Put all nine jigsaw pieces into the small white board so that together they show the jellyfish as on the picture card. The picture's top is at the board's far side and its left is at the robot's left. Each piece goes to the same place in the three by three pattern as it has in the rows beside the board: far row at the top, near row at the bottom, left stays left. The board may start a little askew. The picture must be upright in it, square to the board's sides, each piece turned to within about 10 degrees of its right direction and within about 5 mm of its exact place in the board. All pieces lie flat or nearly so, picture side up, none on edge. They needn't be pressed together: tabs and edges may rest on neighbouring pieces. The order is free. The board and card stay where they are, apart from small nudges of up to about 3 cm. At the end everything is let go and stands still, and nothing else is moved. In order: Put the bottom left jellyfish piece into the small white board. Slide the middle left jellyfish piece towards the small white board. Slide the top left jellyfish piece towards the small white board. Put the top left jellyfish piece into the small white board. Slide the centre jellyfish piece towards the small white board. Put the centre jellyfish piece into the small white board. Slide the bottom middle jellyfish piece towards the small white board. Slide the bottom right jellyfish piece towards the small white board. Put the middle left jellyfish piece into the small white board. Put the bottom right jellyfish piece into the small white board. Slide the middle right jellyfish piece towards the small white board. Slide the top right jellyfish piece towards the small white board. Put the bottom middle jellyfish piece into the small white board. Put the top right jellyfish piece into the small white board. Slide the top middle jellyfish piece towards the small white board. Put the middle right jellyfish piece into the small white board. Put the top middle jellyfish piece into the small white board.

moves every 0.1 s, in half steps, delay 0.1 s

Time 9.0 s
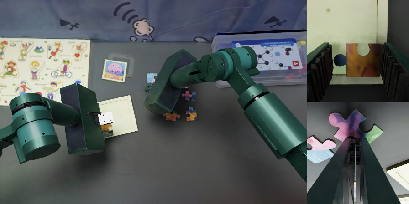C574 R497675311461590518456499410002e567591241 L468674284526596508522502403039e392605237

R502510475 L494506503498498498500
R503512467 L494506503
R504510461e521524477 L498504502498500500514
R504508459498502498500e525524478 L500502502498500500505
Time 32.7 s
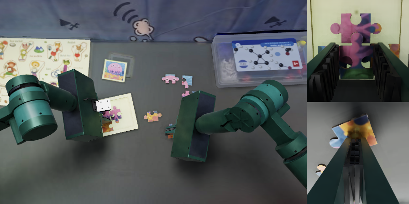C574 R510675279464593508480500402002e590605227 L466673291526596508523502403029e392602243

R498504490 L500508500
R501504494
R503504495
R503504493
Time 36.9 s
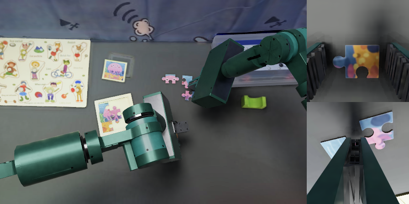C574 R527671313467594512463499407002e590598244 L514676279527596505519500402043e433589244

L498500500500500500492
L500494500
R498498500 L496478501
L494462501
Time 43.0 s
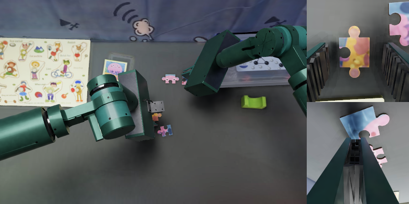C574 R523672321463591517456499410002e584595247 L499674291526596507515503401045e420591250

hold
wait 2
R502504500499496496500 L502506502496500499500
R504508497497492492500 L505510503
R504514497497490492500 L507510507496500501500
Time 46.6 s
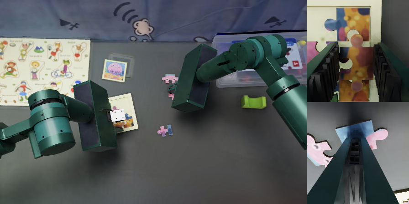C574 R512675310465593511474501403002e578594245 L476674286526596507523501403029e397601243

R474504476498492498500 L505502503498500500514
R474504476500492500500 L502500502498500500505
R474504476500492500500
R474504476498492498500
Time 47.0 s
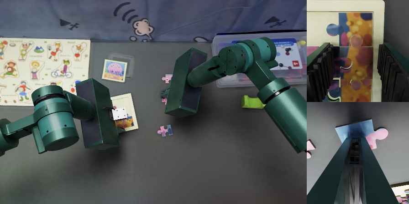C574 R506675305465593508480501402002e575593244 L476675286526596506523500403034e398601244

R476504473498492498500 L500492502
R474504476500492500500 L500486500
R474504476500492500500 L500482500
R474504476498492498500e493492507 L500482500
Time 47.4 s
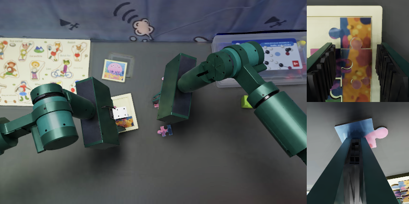C574 R501675302464593507485502401002e572592244 L477672286527596506522500402034e398600244

R476504475498492498500e494490511 L500490500
R476504477500492498500
R483504480500494500500
R489504483
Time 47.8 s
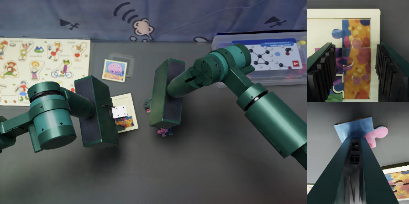C574 R495675297464593505490501400002e570590245 L477671286527596506522500402034e398600245

R496492490
R501480496e507498509
R507476509498502500500e514498512
R514476522498508502500
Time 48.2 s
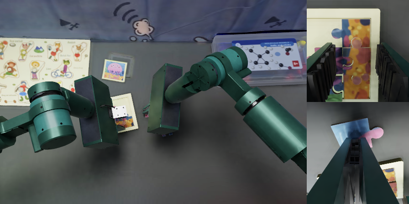C574 R496674295465594502491499400002e571591245 L477671286527596506522500402034e398600245

R528484550501520504500 L511500504
R539496571501528506500 L523500506502502500500
R551500591503536508500 L549498515504504499500
R558500602504540510500 L570498521506504499500
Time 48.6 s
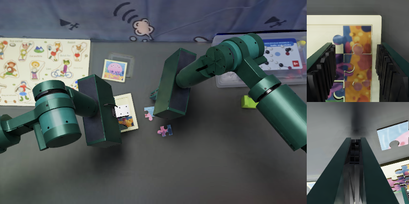C574 R503671309462592511472500404002e575590248 L481671288526596506522500402034e404599246

R555500595504536510500 L581496526508506499520e578478508
R547498584503532508500 L581498524506506501520e580472510
R533500556503522506500 L562502519502504500512
R519498533503514504500 L541506516
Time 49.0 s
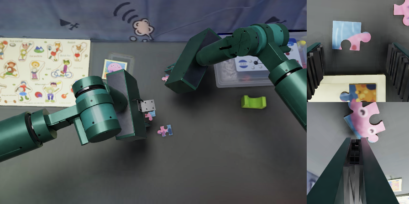C574 R512670327461589522451500413002e578589251 L497671293527596509518505402054e416594248

R510500515500508502500 L520510509496502499500
R503500504 L509510507
L503506504
Le498492512
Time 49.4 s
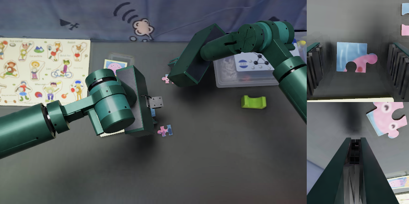C574 R513670329460589523448499415002e579589252 L499674294526596507517503402054e421591250

Le498492512
hold
hold
hold
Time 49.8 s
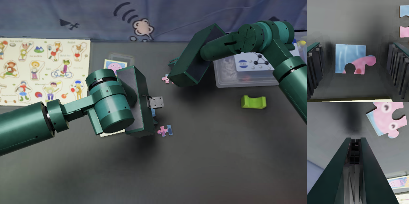C574 R513670329460589523448499415002e579589252 L499674294527596507517502402054e421590251

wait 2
L500504500498502500500
L498510500496504501500
L500512500496506501500
L500512500496506501500
L500508502496504499495
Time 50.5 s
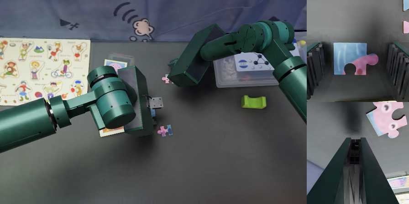C574 R513670329460589523448499415002e579589252 L498676294526596503513500401054e422588252

L500506502498500498495
L500506500500500500483
L500504500500500500484
L500500498500498500492e493496509
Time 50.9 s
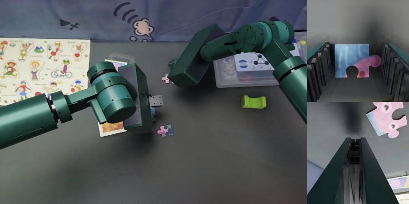C574 R513670329460589523448499415002e579589252 L499676295527596503513500401040e422587253

L502494498e493496509
L498478498
L494462501
R497500494 L469472511502496500506
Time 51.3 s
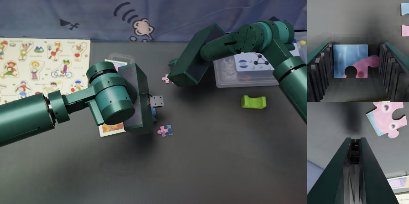C574 R513670329460589523448499415002e579590252 L499672294527596503513499401040e419588254

R494500489 L446488519502492500500
R486502474 L424500522502490502500
R479502467 L417502525504490501500
R483504470 L436510520502492502500
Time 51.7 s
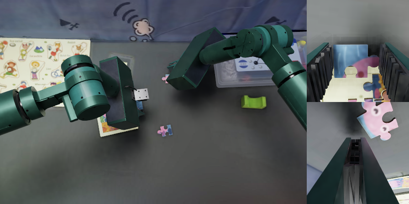C574 R511671325461589524447499415002e579591249 L485670299527596507519502402040e409591255

R489504481 L459514512e477516485
R495506491 L483514505e494512485
R497506496 L496516499
L500508498
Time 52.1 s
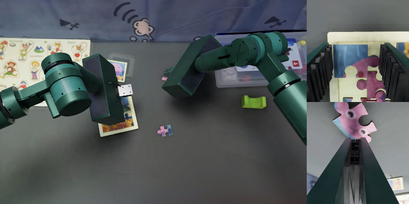C574 R510672322461589524447499415002e578593247 L480673301526596508522502402040e404593253

hold
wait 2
R503504504 L500502502
R505508507 L503504504
R507516507 L503504506498500500500
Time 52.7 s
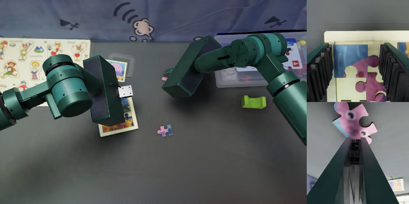C574 R510673322461589523448499415002e578592247 L480674301526596507522502402040e405593253

R505520507 L503504506
R503516504 L503502504498500498514
R500512502 L500502502498500498505
R499508494502498498500
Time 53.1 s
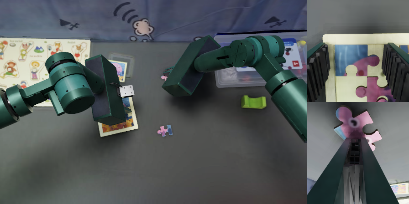C574 R510675324460588524447499415002e578592248 L480675301527596506521500402048e406593254

R496506488
R491508479500494500500 L500492500
R488510474498492500500 L500484500
R489510469498494498500 L490482500
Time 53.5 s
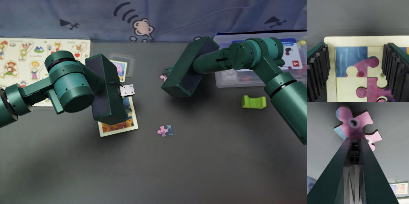C574 R509675323459588525450502414002e578592247 L481673301527596506521500402045e405593254

R487506466498494498500 L480482501
R486508462498492498500 L476490500
R488508463498492498500 L476498500
R489506465498494498500 L484502500
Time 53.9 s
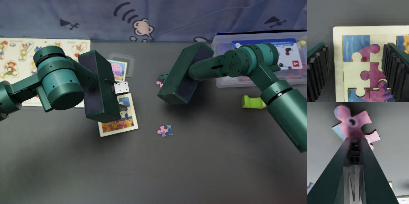C574 R505675318458588524454502411002e577594244 L476670302527596506521500402045e402593254

R488508463498494498500 L494502501
R486508464498492498500
R487508466498492498500
R488508463498494498500
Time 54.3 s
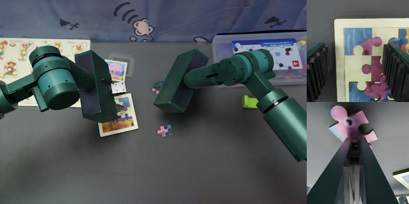C574 R502675312457588522458502409002e577596242 L476671302527596506521500402045e400593254

R488508463498494498500e509506493
R488508463496492499500e510504496
R489506465498492498500
R489506467498494498500
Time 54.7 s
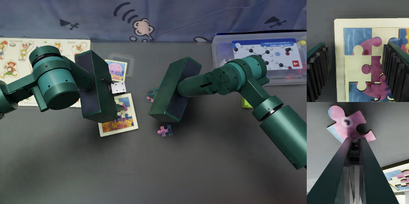C574 R498675306456588519462501407002e577597240 L476671302527596506521500402045e400593254

R489508465498492498500
R489506465498492498500
R489508465498494498500
R491508471498496498500
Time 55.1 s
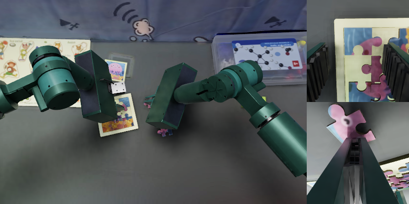C574 R495675301456588517467502406002e577597238 L476671302527596506521500402045e400593254

R497506478498496498500
R500494486e511502504
R503480491e515502506
R520474499500494498500 L513500492
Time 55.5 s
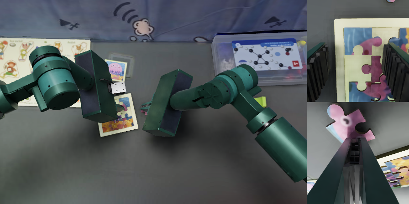C574 R495675296457589514469499405002e579598237 L476671302527596506521500402045e401593254

R531470503500492500500 L524500484
R564484508500482498540 L552500468502502502500
R593498512499474494540 L573500452504502501500
R606496516499472494540 L598498438506504499500e572512458
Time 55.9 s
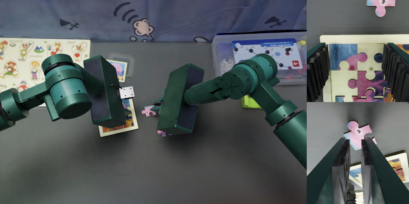C574 R507671296457590508482500402022e588599240 L486670296527596507521502402045e408594251

R603488514497472494540 L609500432506504499500e586508454
R575476513499482496540e543496516 L603500435504504499500
R546466509500490498535e523498506 L590498443504504499500
R519472505500494500524 L561504464
